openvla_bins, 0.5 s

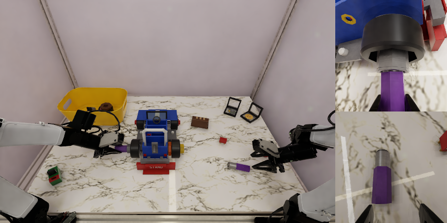R 359 203 680, -69 39 61, 25 -67 70, 52. L -211 161 714, 70 37 61, 3 84 -54, 28. Camera 647, 1 -76 -65

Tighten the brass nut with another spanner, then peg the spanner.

128 128 128 128 128 128 141 128 128 128 128 128 128 0
